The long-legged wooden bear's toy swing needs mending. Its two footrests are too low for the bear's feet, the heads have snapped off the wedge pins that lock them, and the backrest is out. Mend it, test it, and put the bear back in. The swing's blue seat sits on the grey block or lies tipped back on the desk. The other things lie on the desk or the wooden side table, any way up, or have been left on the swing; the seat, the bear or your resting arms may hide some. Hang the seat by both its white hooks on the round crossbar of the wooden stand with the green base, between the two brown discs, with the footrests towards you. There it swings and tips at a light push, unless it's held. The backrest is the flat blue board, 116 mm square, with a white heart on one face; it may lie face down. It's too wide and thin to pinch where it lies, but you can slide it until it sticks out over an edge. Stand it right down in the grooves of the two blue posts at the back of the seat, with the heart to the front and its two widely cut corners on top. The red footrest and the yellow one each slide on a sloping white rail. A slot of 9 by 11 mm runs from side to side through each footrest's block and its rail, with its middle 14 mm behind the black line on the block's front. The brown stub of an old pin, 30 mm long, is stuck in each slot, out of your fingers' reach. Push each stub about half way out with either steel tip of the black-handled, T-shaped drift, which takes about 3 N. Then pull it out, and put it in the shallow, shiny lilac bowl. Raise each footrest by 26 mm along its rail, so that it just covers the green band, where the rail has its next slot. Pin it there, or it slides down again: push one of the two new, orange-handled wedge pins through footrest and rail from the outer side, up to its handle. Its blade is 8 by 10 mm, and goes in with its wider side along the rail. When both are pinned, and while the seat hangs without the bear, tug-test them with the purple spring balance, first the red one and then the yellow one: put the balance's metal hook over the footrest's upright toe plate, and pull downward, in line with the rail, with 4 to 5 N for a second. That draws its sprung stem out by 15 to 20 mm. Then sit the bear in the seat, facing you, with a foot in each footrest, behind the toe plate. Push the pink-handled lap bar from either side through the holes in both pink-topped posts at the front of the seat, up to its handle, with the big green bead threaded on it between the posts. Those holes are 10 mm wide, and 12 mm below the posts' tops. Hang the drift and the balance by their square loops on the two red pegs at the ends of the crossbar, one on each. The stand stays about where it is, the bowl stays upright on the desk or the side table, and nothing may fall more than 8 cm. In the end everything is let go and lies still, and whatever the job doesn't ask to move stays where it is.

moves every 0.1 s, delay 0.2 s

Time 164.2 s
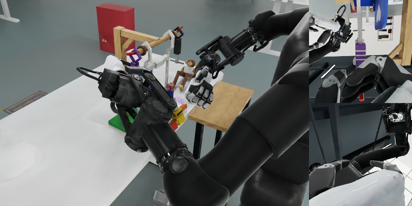C534 R533601428501435424450566443040e597585502 L486590435558512580419495559017e516592325

R496503477502498507500 L487490484
R497502487501499504500 L484492479
R498500496 L483494478
L491496476500500496490
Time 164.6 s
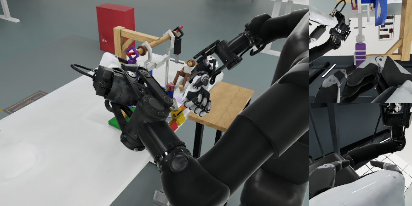C534 R532602419509438422447563443040e594587498 L483587430559512580420495559017e516590323

L500498476501501492490
L515503478500504487490
L525506481500506483490
L535508486498509478490
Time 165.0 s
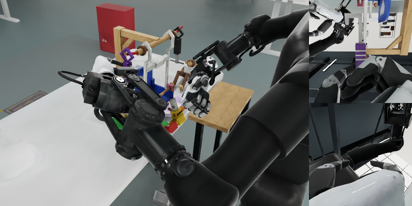C534 R532602419509438422446563444040e594587498 L484585421562504578422503562017e518587318

L540510489497511474490
L541510493497511473490
L540509495497511472490
L540508495498511471490e500489495
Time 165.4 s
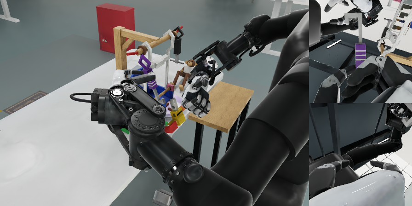C534 R532602420509438422446563444040e594587498 L499589417570480568438531572017e521584313

L539507495499510471490e499489495
L534503493500510475490
L534504492500510477490
L527504494500508482490
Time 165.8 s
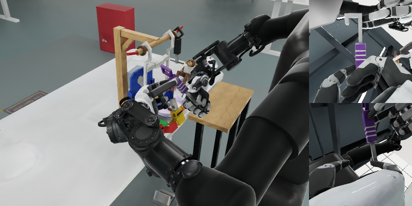C534 R532602420509437422446563443040e594587498 L516592415566452558468552579017e521583312

L522504496500506488490e497494500
L511501498500503494490e496492500
L501497499
L498498500
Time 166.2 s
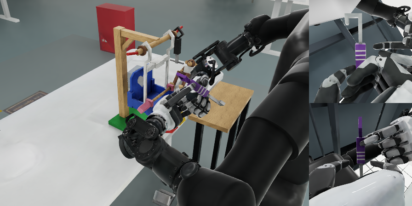C534 R532602420509437422446563443040e594587498 L525594414560440552487557581017e521583312

hold
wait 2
R501494494
R502489487500501501500
R503486485
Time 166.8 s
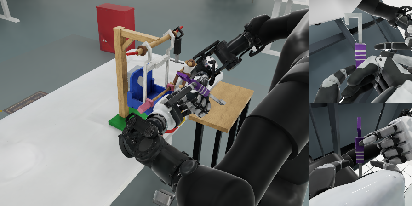C534 R532602419508437422447563444040e594587498 L525593414561440552486557581017e521582312

R502487487
R501491491500501501500
R501493494
R501496498500501501463
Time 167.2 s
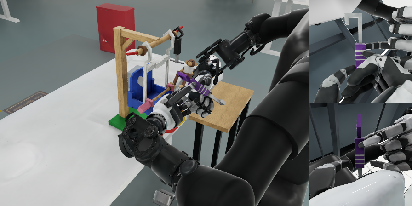C534 R533598413508437423445562444040e594586499 L525593414561440552486557581017e521582312

R500497499500500501463
R499499500500500500488
R499499500500500500488
R499499500500500500488
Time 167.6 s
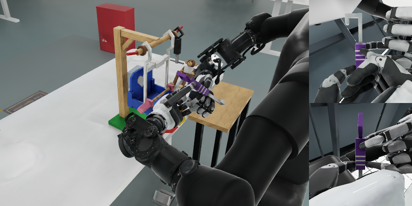C534 R533597412508437423445562444017e594586499 L525593414561440552486557581017e521582312

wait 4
L501500500500500500529
L501500500500500500529
L501500500500500500517
L499500500500500500505
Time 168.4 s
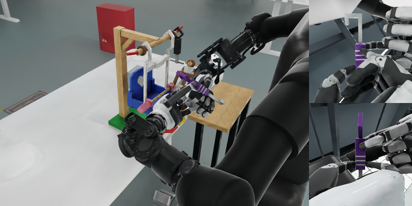C534 R533597412508437423445562444017e594586499 L525593414561440552486557581030e521582312

hold
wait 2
L494506494
L488512489
L483518487498497499500
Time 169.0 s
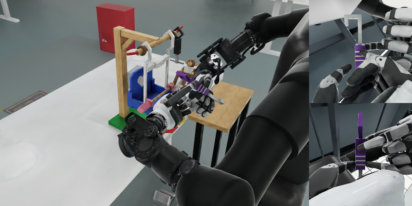C534 R533597412508437423445562444017e594586499 L524593413561440552486556582032e521582312

L481520487497494497500e502496496
R500500501499501495490 L475525487495486493500e507494490
R499500502497502489490 L469528487493479491500
R499502503495503481490 L467533485490476489500
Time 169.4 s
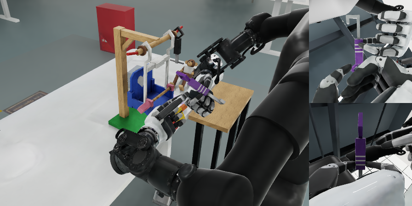C534 R532596413505436423446563444017e594585499 L516601408553439559481559578032e522581310

R497503504493504476490 L467534484490476488500
R497504504490505473490 L468534484491476488500
R497505504489506472490 L469534485491476487500
R497507505488506472490 L472531487491478488500
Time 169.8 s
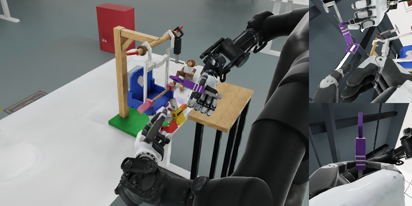C534 R529597415479431431464571440017e597585501 L501614403518442579467572561032e527580305

R496507506487507473490 L476526488492481491500
R495509506486508473490 L483519491495487493500
R494510506486508473490e510506502 L489514494496491495500
R493511507485509474490 L495508497498495497500
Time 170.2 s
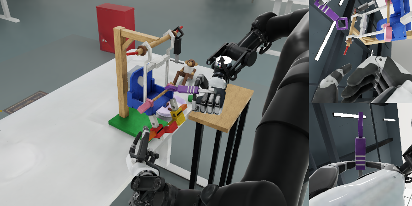C534 R526600417444435448486569429017e601587503 L490624398488450586463582543032e530579303

R494513508485510475490 L500503499
R494515508484510475490
R494515508484511476490
R495517508484511476490
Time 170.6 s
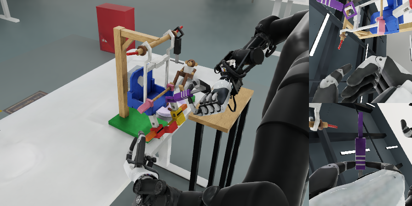C534 R522606421417453471498555416017e605591503 L488625397483452586463584540032e530579302

R496519508483511476490
R497522509483512477490e515520492
R498524509482512477490e516522490
R499527509481513477490
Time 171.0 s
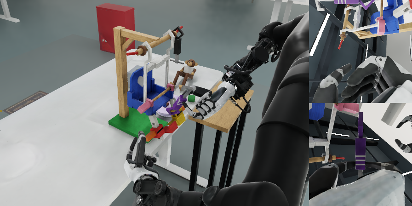C534 R520614425402481495498535406017e610597501 L488626397483452586463584540032e530579302

R500529509482513478490
R503532509483513480490
R504533509484513481490
R507538509485513483490
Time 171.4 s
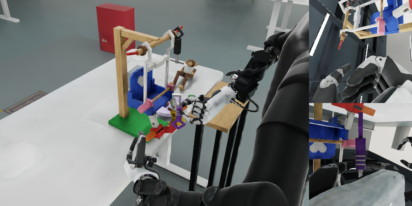C534 R520627430402514514488512401017e616604496 L489626397483452586463584540032e530579303

R509540509485513485490e524524478
R511540508487511488490e527524476
R512538506488510491490
R511530504492507495490
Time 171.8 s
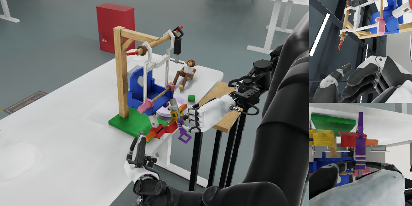C534 R523643434411539525472497404017e622611490 L489626397483452586463584540032e530579303

R510524503494505497490
R506513501497503498490e512508488
R503505499e508506491
hold
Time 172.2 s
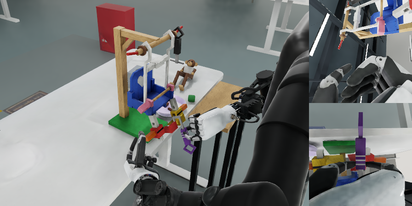C534 R527653435416546528464492407017e628615485 L489626397483452586463584540032e530579303

hold
hold
R493503504499502501490
R485508510500503501490
R489513509
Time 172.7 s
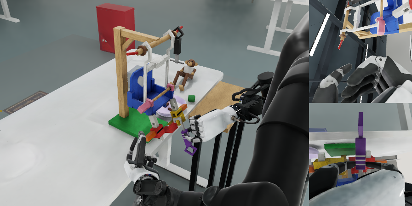C534 R526653435416546529463490407017e629617483 L489626397483452586463584540032e530579303

R495512503e501506489
R500513499e504506488
R504514498
R504512498
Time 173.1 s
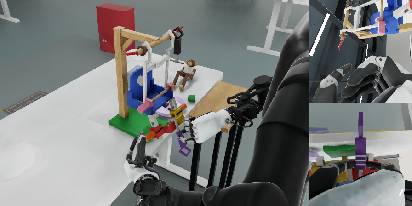C534 R523658437416544530462490408017e628618480 L489626397483452586463584540032e530579303

R504512498
R505513498
R505513498
R505510499
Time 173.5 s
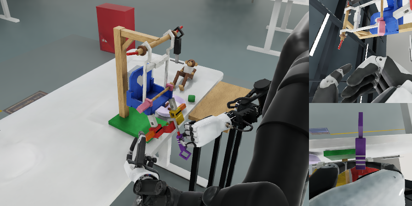C534 R523660437415544531461490408017e628619478 L489626397483452586463584540032e530579303

R504508499
R504507499
R504506500
R504506500
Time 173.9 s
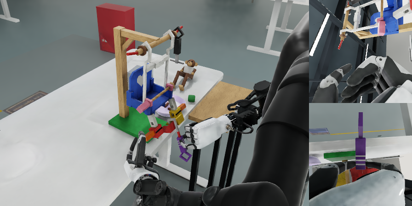C534 R524661436415544531461489408017e628619478 L489626397483452586463584540033e530579303

R503506500
R503506500
R504506500
R504506500
R503506500
R503506500
R504506500
R504506500
R503506500
R503506500
R504506500
R504506500
R503506500
R503506500
R504506500
R504508499
R505509499
R505509499
R504508499
R503507500
R504507500
R504507500
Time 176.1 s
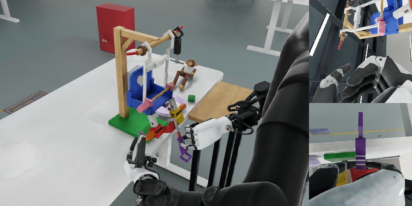C534 R524662436415544531461489408017e628620477 L489626397483452586463584540033e530579303

R504506500
R504507500
R504507500
R504507500
R504507500
R504507500
R504507500
R504507500
R504507500
R504507500
R504507500
R504507500
R504507500
R504507500
R504507500
R502502501501502496490
R501497502501504495490
R500493503501504495490
R500493504501504494490
R498493505501503496490
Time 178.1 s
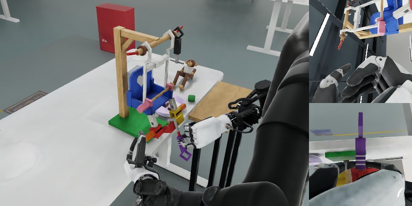C534 R523659437419547534457492410017e628620477 L489626397483452586463584540033e530579303

R497494505
R497501505
R497506505
R500510503
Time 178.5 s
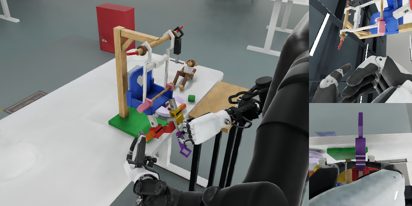C534 R522657437421549536455493411017e628620478 L489626397483452586463584540033e530579303

R502509499
R502506498
R502504498
R501502499
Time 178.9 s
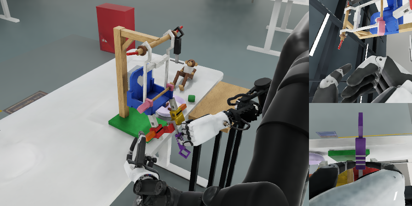C534 R522660438421549537454494411017e628620477 L489626397483452586463584540033e530579303

R502502499
R501502499
R501501500
hold
hold
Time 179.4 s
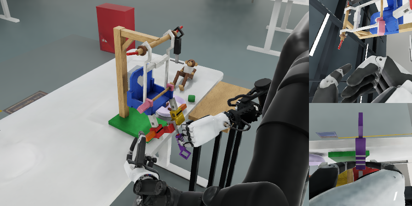C534 R523660438421549537455494411017e628620477 L489626397483452586463584540033e530579303

R502503499
R503506499
R504508498
R503508499
R502506499
R501503500
R501502500
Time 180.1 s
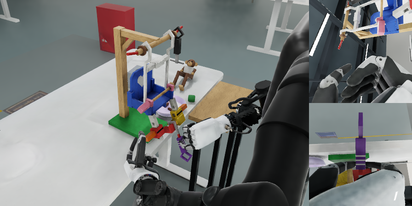C534 R524662437421549537455494411017e628620476 L489626397483452586463584540033e530579303

R501502500
R501502500
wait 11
R498494501499500500490
R495488501499499501490
R493483503
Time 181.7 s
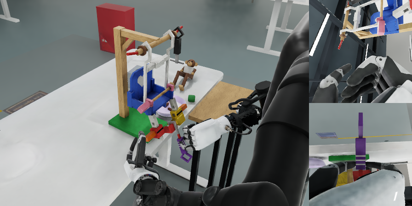C534 R524663437421550537455494411017e628620476 L489626397483452586463584540033e530579303

R493481504
R497483508
R501486513
R506490519e515497506
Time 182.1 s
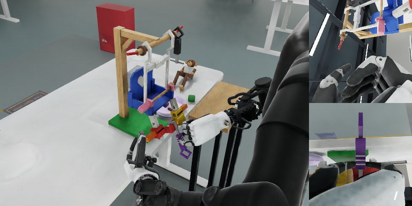C534 R523658438421550535456493411017e629619478 L489626397483452586463584540033e530579303

R510493521e520497505
R512497521
R511496521
R505498514
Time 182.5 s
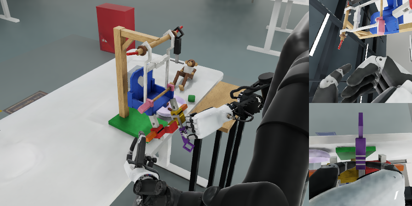C534 R527657445421550535456494410017e634618481 L489626397483452586463584540033e530579303

R500501507
R500504501e504504491
R501505498e505505489
R500502498
